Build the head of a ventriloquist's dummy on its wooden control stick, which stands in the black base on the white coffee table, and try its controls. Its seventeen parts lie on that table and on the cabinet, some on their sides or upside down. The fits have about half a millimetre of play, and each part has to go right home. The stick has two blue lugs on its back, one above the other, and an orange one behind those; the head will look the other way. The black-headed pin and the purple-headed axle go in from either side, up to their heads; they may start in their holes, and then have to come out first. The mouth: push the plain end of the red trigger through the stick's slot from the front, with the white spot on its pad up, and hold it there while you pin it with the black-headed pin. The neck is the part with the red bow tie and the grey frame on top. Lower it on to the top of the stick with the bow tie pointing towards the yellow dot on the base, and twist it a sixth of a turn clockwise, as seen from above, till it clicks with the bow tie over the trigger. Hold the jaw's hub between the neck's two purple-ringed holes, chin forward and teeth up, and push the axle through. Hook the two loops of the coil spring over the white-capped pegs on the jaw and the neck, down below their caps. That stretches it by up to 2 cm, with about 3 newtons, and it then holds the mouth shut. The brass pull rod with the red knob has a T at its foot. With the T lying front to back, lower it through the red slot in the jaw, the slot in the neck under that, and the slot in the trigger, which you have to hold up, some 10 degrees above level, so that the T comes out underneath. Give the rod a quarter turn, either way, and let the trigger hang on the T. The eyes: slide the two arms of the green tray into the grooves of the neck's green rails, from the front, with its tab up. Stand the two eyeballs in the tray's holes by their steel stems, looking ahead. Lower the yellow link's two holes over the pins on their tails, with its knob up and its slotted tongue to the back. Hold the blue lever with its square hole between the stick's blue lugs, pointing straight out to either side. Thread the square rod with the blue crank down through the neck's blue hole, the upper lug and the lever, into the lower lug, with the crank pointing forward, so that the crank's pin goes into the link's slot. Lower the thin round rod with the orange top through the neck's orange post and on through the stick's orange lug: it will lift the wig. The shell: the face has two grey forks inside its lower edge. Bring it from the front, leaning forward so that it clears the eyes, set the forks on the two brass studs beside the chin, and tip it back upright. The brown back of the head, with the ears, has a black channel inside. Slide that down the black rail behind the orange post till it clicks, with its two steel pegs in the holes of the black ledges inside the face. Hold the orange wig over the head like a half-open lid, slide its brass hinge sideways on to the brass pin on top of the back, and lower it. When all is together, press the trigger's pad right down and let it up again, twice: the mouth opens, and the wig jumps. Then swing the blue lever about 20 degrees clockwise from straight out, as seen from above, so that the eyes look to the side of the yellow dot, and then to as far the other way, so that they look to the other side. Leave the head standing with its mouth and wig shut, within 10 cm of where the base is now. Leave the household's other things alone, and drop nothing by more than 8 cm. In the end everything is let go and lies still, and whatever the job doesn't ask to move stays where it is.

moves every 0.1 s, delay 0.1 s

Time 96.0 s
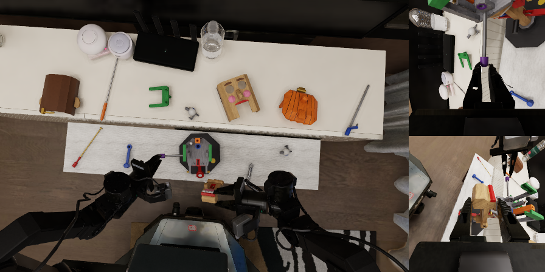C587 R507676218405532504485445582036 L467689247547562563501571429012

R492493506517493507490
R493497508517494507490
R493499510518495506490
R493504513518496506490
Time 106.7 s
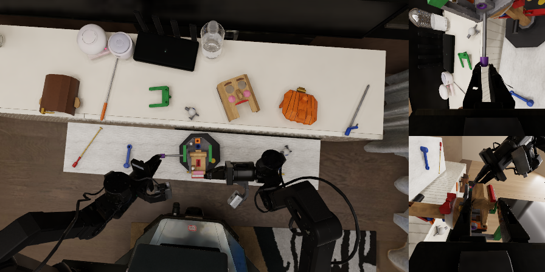C587 R500684234400501499499401489036 L467689247547562563501571429012

R499494495
R499495497
R499496499
R499496499
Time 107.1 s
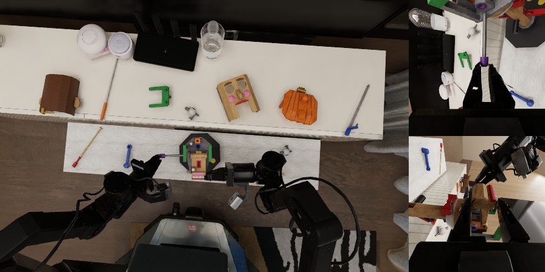C587 R500684233400501499499401489036 L467689247547562563501571429012

R499496499
R499496499
R499497499
R499497499
R499498499
R500498500
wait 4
R501503502
R502505503498498500490
R501505502
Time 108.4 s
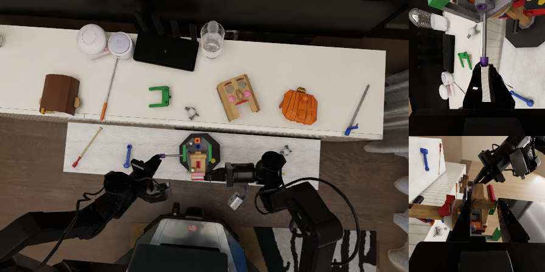C587 R500683233400501498499401489036 L467689247547562563501571429012

R501503502
R501502501
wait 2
R501502499
R501503498
R501503498
R500502499
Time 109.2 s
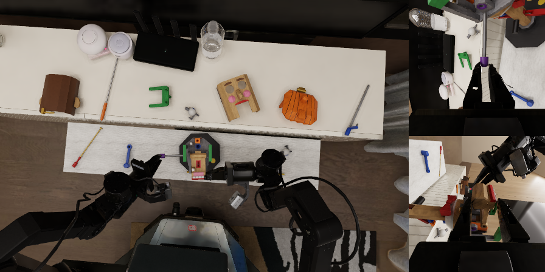C587 R500684233400501496500401490036 L467689247547562563501571429012

R500502499
R500502499
R500502499
R500502499
R500502500
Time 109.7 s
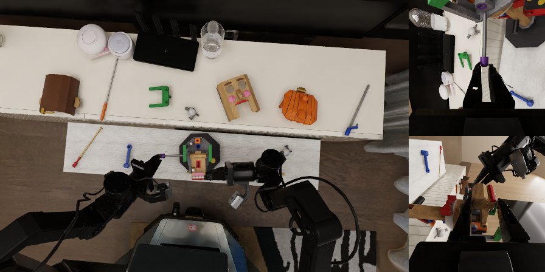C587 R500684233400500496500401489036 L467689247547562563501571429012

hold
R500503501
R500505502
R500508502
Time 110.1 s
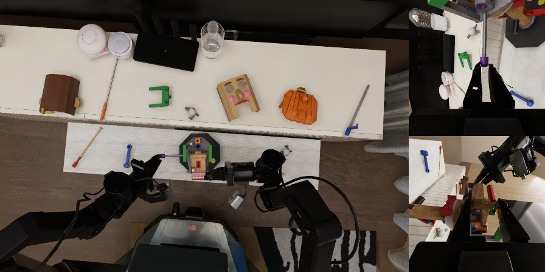C587 R500684233400500496500401489036 L467689247547562563501571429012

R499510501
R500500500500500500490
R500500500500500500490
R500500500
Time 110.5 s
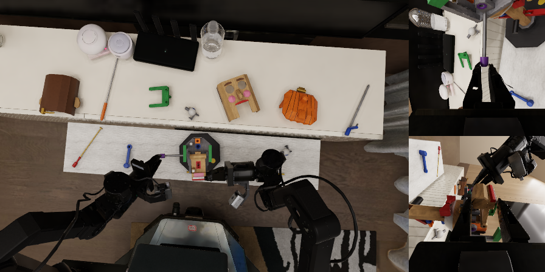C587 R500684233400499495502401487036 L467689247547562563501571429012

hold
R500499498
R499498495
R499498496
R499497499
R499497501
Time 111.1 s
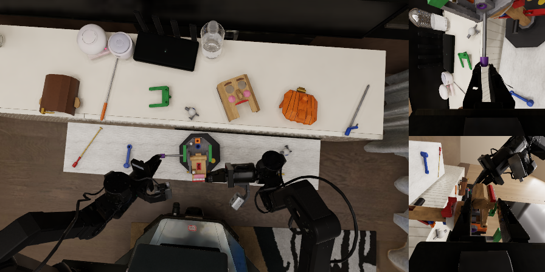C587 R500684232400499495501401488036 L467689247547562563501571429012

R499498500
R499498500
R499498501
R499498501
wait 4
R500501503
R499502505498501499490
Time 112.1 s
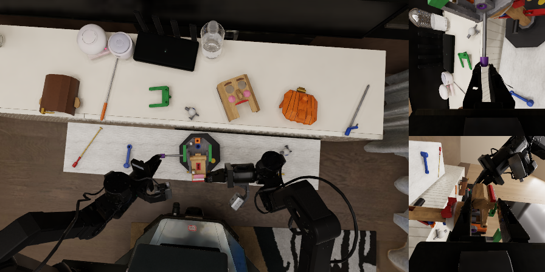C587 R500684231400499495501401488036 L467689247547562563501571429012

R498503507498502499490
R499503507
R500503504
R500504502
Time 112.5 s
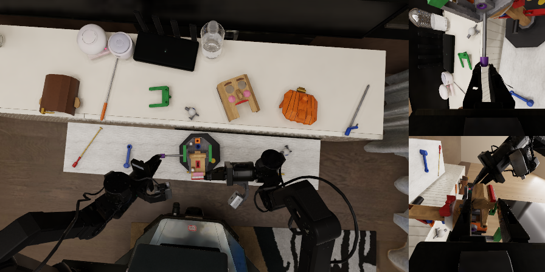C587 R500684233400500497501401489036 L467689247547562563501571429012

R500504501
R500504501
R500504501
R500503501
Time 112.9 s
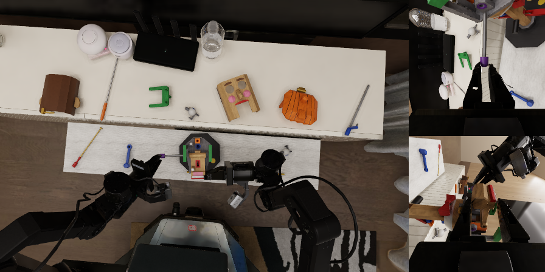C587 R500684233400500497501401489036 L467689247547562563501571429012

R500503500
R500503500
R501503500
R501502500500500499490
R501502500
hold
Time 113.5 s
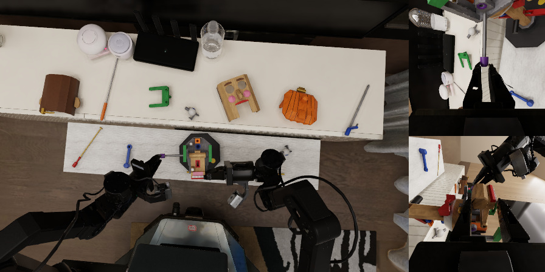C587 R500684233400500496501401488036 L467689247547562563501571429012

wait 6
R501503499
R502503497
R502503497
R501503498
R501503499
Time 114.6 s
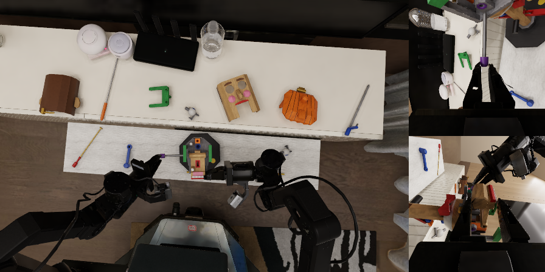C587 R500684233400500497501401487036 L467689247547562563501571429012

R501503499
R501503498
R501503499
R501503499
R501502499
R501502498497500500490
R501501497496499499490
R500501497
R500500498
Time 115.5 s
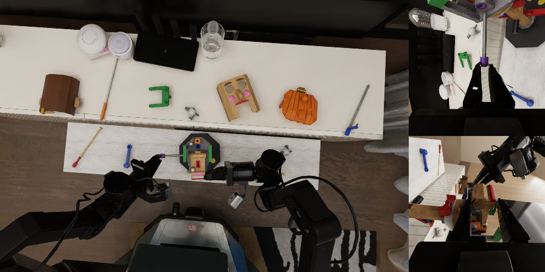C587 R500684233400500496500401488036 L467689247547562563501571429012

hold
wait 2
R500502501500500500490
R499504503501501500490
R499505504
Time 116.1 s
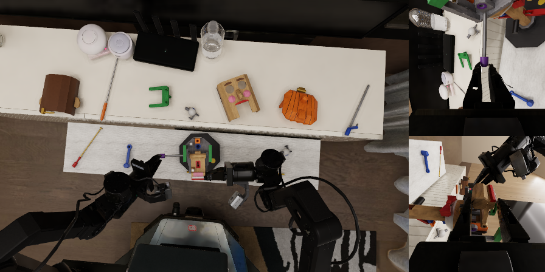C587 R500684233400500496500401489036 L467689247547562563501571429012

R500500500500500500490
hold
R500499500
R500498501
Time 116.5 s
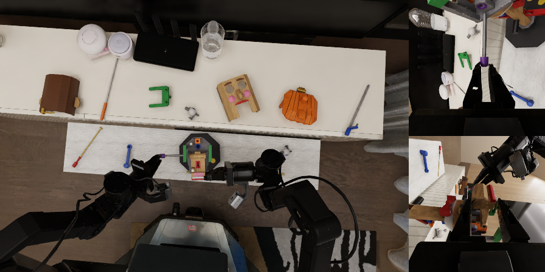C587 R500684233400500496501401488036 L467689247547562563501571429012

R500497501
R500496501
R500496501
R500497500
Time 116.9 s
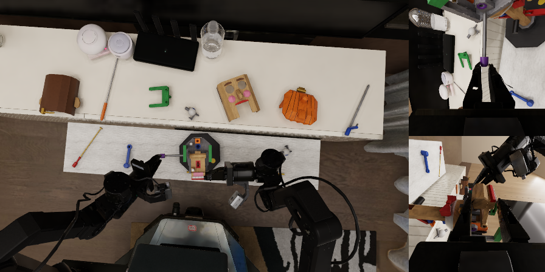C587 R500684233400501496500401490036 L467689247547562563501571429012

R500497500
R500497500
R499495498502500501490
R499494496
R499495496
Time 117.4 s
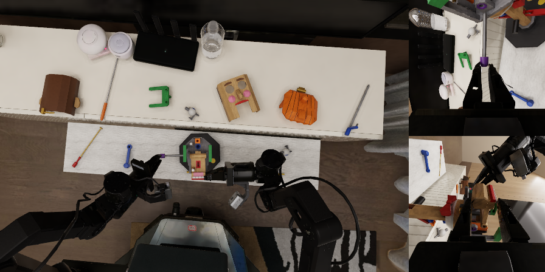C587 R500684233400501497500401489036 L467689247547562563501571429012

R499496498
R499496500
R499496500
R499496500
R499496500
R500497500
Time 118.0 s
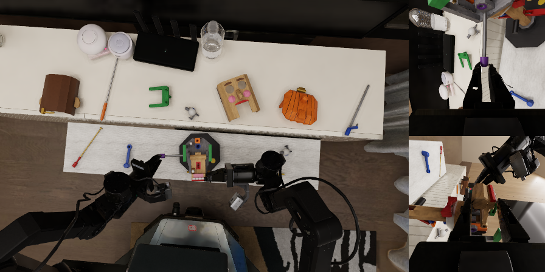C587 R500684232400501497500401489036 L467689247547562563501571429012

R500498500
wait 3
R500501503
R501503505
R501504507
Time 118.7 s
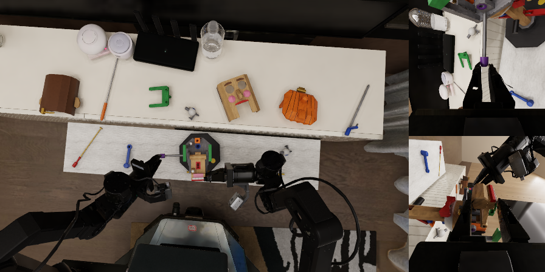C587 R500683232400501497500401489036 L467689247547562563501571429012

R501504504
R501503502
R501503500
R501502500
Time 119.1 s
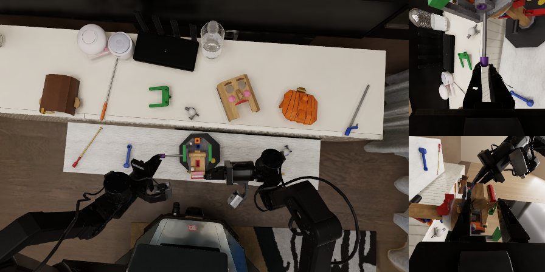C587 R500684234400500497500401488036 L467689247547562563501571429012

R501502500
R501502500
R501502501
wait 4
R499500498499500499490
R498500496
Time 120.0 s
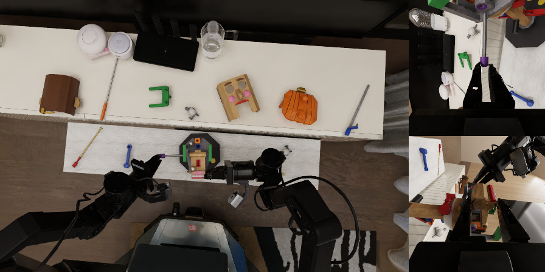C587 R500684234400500497500401488036 L467689247547562563501571429012

R499499496
R499499498
hold
hold
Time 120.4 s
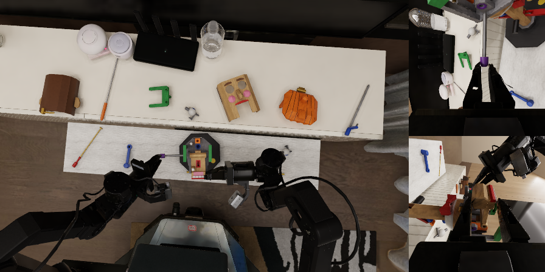C587 R500684233400501496500401489036 L467689247547562563501571429012

R500502501
R500504503
R501505503501500501490
R500507502
R500511501
R500500500500500500490
R500500500500500500490
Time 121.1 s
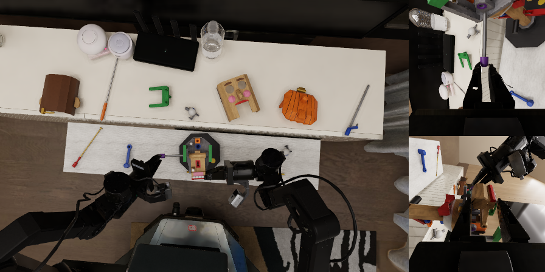C587 R500684233400498495502401486036 L467689247547562563501571429012

hold
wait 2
R499500497
R499499495
R499499495
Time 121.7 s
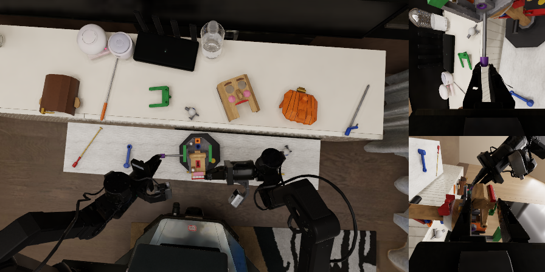C587 R500684233400499495502401487036 L467689247547562563501571429012

R500499497
R499499499
hold
hold
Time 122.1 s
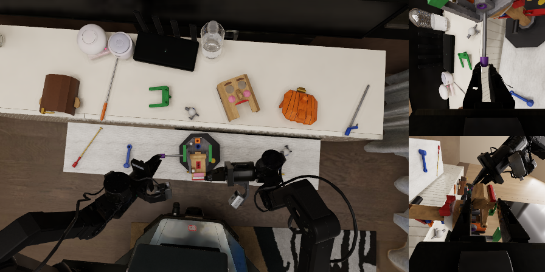C587 R500684233400499495502401487036 L467689247547562563501571429012

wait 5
R501502502499501499490
R503503504498502498490
R503503505498502498490
R502502504
R502502503
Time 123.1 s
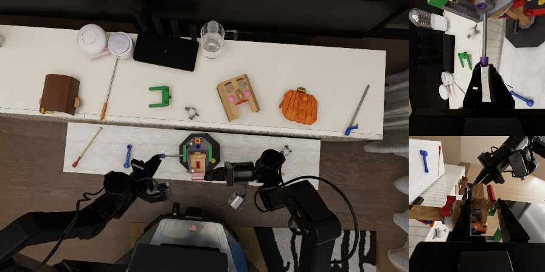C587 R500684233400500496501401488036 L467689247547562563501571429012

R502502502
R502502502
R502502502
R502502503
R502502502
R501502502
R501502501
hold
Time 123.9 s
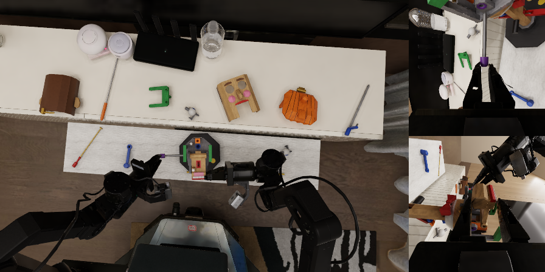C587 R500684233400500496500401488036 L467689247547562563501571429012

R501503499
R501503498
R501503498
R500502498
R500502498
R500502498
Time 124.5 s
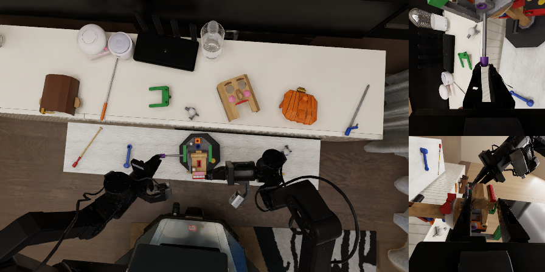C587 R501684233400500497500401487036 L467689247547562563501571429012

R500502498
R500502498
R500502499
R500502499
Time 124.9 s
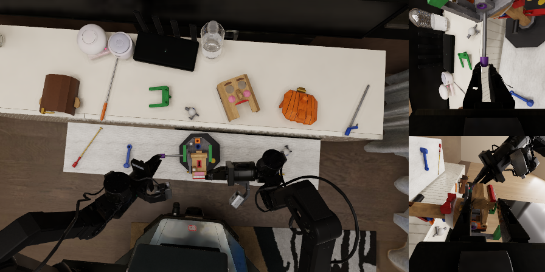C587 R501684233400500497500401487036 L467689247547562563501571429012

R498500497
R497499496498499500490
R497499496
R498499496
R498500497
R498500497
R498499497
R498500497
R499500498
R499500498
R499502500
R500504502
R500505502
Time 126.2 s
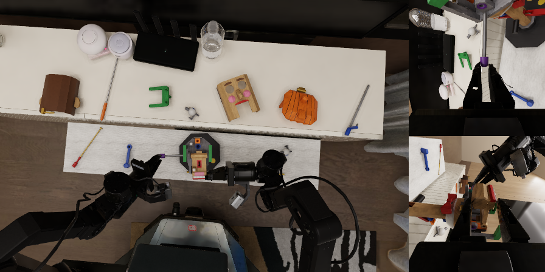C587 R501684233400500497500401488036 L467689247547562563501571429012

R500500500
R500500500
R500500500
R500498500
